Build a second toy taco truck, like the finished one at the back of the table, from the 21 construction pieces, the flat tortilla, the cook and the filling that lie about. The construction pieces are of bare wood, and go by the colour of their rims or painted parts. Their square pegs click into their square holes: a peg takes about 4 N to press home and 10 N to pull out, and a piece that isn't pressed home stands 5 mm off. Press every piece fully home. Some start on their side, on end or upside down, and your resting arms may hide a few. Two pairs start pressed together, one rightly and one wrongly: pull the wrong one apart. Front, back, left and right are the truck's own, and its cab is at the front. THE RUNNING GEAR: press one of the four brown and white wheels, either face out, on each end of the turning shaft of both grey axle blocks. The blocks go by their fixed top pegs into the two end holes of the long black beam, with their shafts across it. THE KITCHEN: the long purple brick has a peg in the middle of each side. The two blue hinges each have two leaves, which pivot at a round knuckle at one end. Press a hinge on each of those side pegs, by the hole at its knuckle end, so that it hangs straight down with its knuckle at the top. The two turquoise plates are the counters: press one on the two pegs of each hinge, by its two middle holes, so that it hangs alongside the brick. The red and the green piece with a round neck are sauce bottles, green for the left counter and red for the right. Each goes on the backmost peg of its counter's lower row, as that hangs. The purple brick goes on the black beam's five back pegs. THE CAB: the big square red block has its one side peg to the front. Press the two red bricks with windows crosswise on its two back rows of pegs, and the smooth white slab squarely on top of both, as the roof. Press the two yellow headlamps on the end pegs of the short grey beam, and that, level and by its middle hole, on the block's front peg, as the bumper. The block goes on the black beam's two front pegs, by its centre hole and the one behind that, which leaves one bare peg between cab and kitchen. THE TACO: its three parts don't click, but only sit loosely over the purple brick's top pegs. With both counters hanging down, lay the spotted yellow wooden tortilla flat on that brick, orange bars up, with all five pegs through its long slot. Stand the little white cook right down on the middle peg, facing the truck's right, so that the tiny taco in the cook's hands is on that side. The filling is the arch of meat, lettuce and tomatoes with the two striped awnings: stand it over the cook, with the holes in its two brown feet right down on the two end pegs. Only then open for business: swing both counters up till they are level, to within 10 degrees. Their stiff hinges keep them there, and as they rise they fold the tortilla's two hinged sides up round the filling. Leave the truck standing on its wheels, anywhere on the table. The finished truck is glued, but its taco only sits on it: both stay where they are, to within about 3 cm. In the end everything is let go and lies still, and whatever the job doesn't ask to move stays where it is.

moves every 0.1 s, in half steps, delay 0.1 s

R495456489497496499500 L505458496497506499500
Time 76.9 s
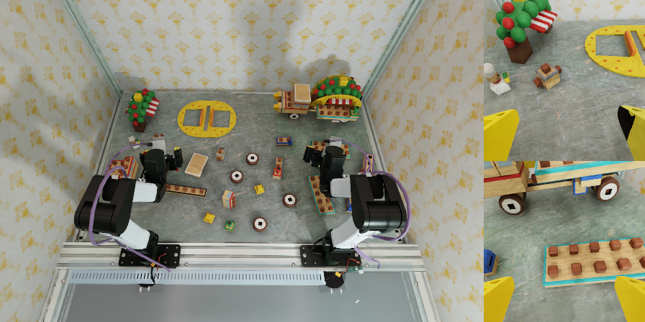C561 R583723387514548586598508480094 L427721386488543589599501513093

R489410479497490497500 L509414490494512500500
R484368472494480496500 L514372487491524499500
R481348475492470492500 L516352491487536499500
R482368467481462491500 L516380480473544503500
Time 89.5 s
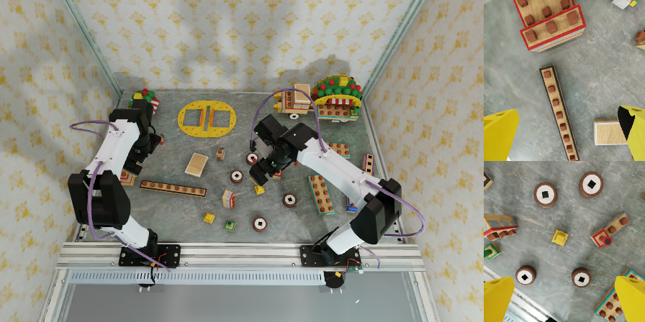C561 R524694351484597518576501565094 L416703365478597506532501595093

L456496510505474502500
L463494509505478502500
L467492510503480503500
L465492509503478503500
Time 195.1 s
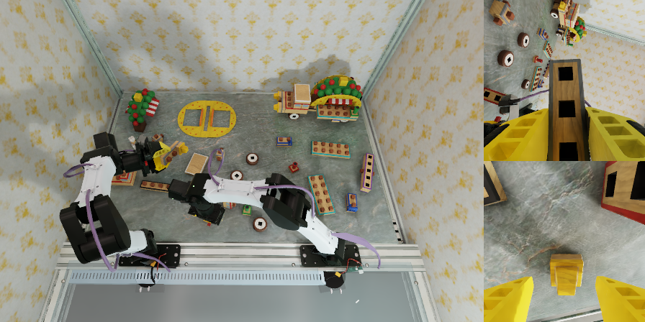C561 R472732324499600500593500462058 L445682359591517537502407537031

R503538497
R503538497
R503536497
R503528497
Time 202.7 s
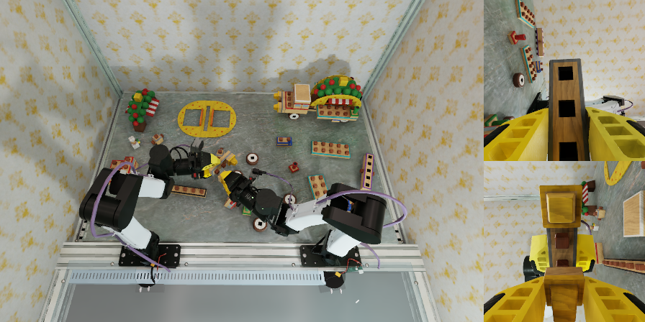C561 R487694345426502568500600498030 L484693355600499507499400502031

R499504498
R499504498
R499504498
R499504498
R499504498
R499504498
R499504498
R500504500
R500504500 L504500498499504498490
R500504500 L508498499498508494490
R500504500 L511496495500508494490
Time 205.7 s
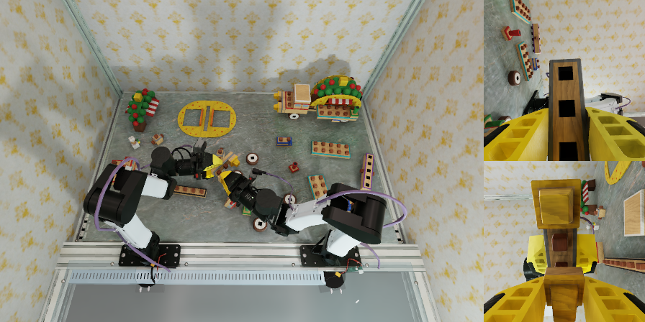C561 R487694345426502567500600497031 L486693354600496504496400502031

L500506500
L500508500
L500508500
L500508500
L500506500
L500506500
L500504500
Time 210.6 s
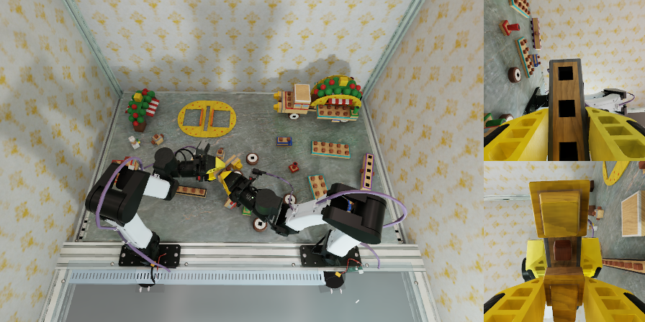C561 R487694345426503568501600497031 L488694352600497500497400501031

R498494501 L504496490
R498494501 L502496490
R498492501 L502494490
R498492501 L501494491
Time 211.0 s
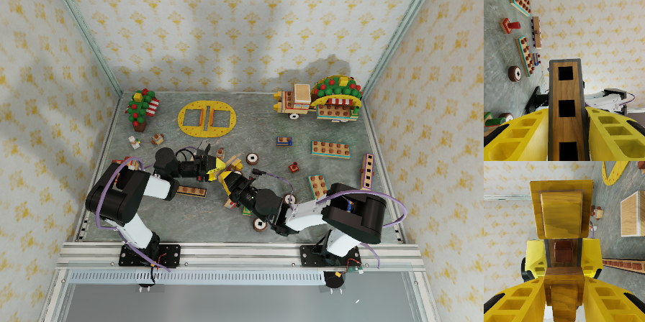C561 R487695345426503568501600497031 L488695352600497500497400502031

R498492501 L501494493
R498492501 L500494494
R498492501 L500494494
R498492501 L500494494
R498492501 L500494494
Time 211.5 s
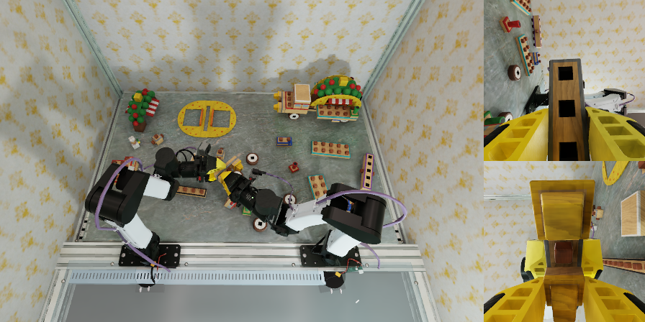C561 R487695345426503567501600497031 L489695351600498500498400503031

R498494501 L500496494
R500494500 L500496494
R498494501 L500496494
R498494501 L500496496
R498494501 L500496494
R500494500 L500496494
R500490504 L504496479500506496490
R499486509502502504490 L508498462498508494490
R499484513502504506490 L510500448500516496490
R500480520502506506490 L516500435501528497490
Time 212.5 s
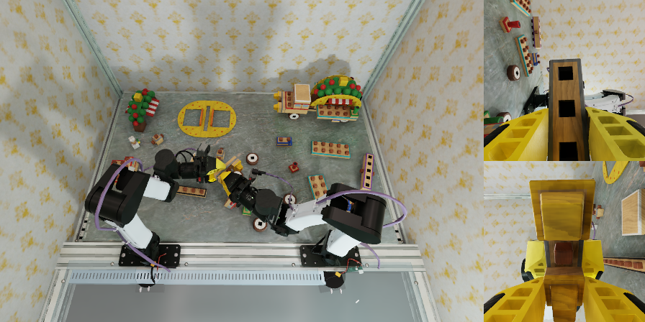C561 R487695345426503567501600497031 L489694351600497502497400504031

R500480520502506506490 L514500435498532496490
R500480520502506506490 L515502437496532495490
R501482517502506506490 L515502437499536498490
R501482519502506506490 L516502435503540501490
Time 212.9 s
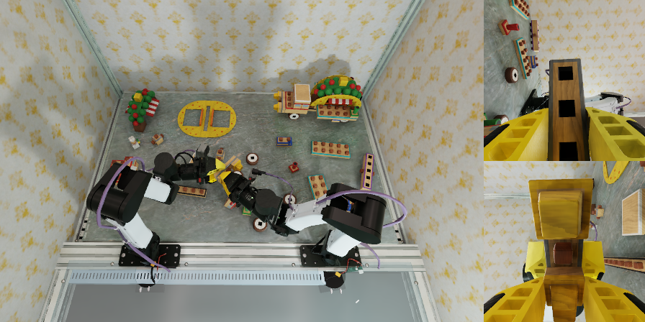C561 R487695345426503567501600497031 L488694351600495504495400505031

R501480519502506506490 L514500435506538504490
R501480517502506506490 L514500435509536507490
R501480517502506506490 L515500437507532506490
R501480519502506506490 L513500438503528503490
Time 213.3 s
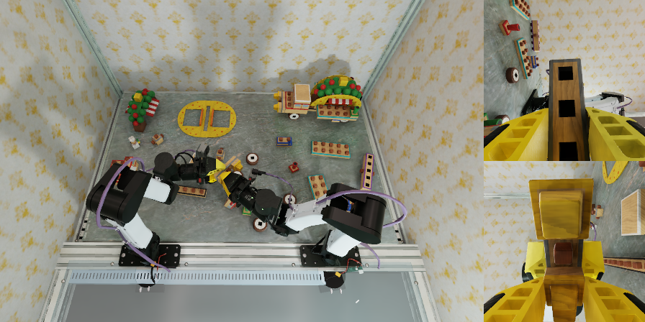C561 R487695345426503567501600497031 L488694351600496504496400503031

R501480519502506506490 L516502439499530498490
R501482519502506506490 L516502439496532495490
R503484516502506504490 L513500453498526496490
R502486514502506504490 L510500463501522497490
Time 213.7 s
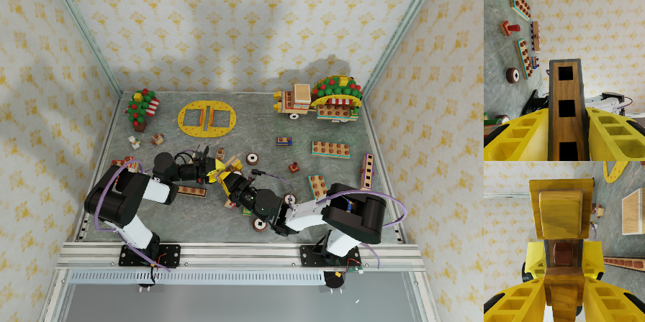C561 R486694345425503567501600497031 L488694351600496505495400504031

R501488513 L509498470502518499490
R502488510502504504490 L508498477502516499490
R502490510 L508498477503516501490
R501490508 L507498482502512499490
R503492507 L506498489502510499490
R502492506501502502490 L504496494502506499490
R502494504 L502496499502504499490
R502494504 L501496502
R502494504 L501496502
R502494504 L501496502
R502494504 L501496502
R502494504 L501496502
R502494504 L503496501
R502494504 L501496502
R502494504 L501496502
R502494504 L501496502
R502494504 L501496502
R502494504 L501496502
R502494504 L501496502
R502494504 L501496502
R502494504 L501496502
R501498502 L501496502
R500502500499500498490 L503496501
R500500500499500498520 L501496502
R500502500499500498520 L501496502
R500502500499500498518 L501496502
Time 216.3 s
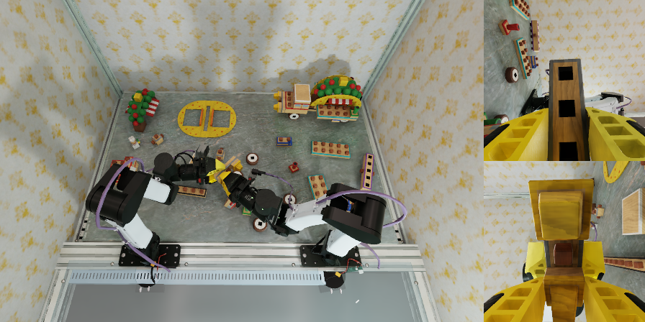C561 R486694345425502567501600497040 L489694349600495502495400504031

R504508498 L496496517501492497490
R504510498 L494498518499492498490
R504510498 L494500518499490498490
R518510486 L495500515499492498490
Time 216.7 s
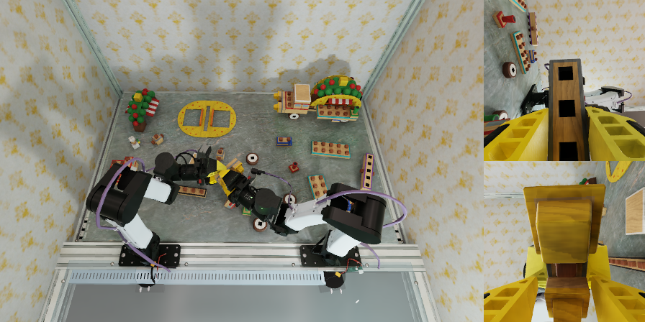C561 R486693345425502567500600498049 L489694349600495499495400503031

R530510474 L495500515500492500490
R551510457 L495500515500492500490
R565510444 L497500512500492500490
R550512455 L479506526509492511490
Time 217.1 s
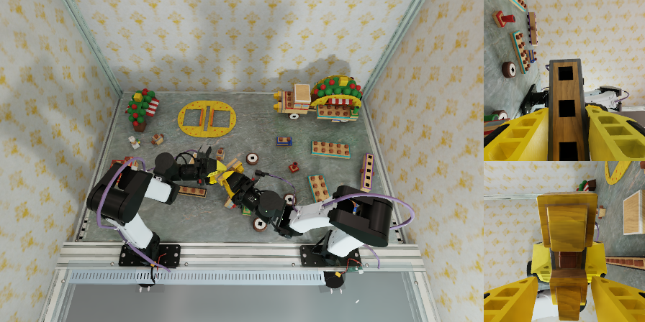C561 R490693342426501567500600498049 L489694349600495499495400504031

R531516476 L460512539519490525490
R516524491497502493500 L443516546527490534490
R511528491497500493500 L438524539530496540490
R511528489497500493500 L438548528523500544490
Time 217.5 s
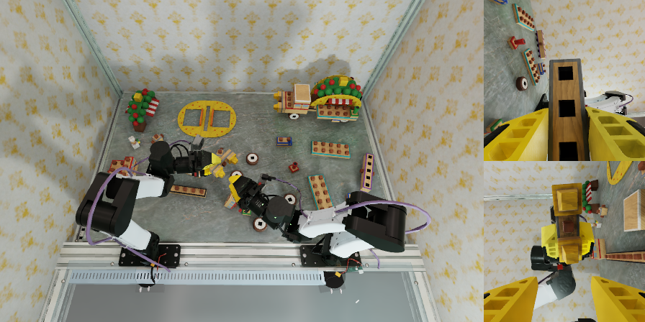C561 R494691339426499567498600499049 L484691357600503507503401490031

R511528489497500493500 L434562524518500549490
R507520491498500494500 L425558519522500552490
R505510496 L423550517527500554490
R502504499 L422552516528500556490
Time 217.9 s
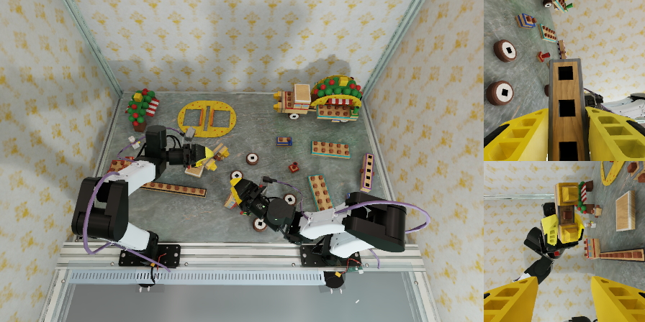C561 R495694338426502567501600498049 L476695365597519512522405477031

L424560510523502553490
L432568503517502551490
L434562504517502549490
L436550512520502548490
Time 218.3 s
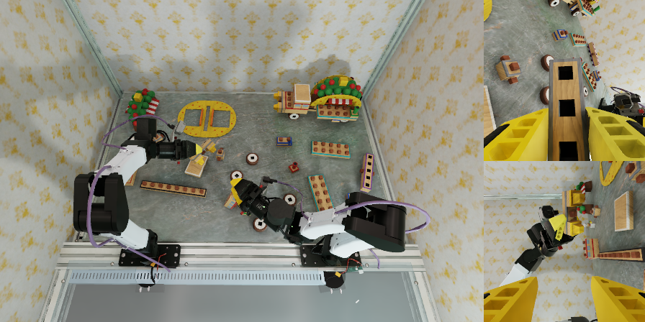C561 R495694338426503567501600497049 L465700372589540521545419463031

L434540519523500544490
L434540524523500544490
L434540524523498544490
L436540527523498544490
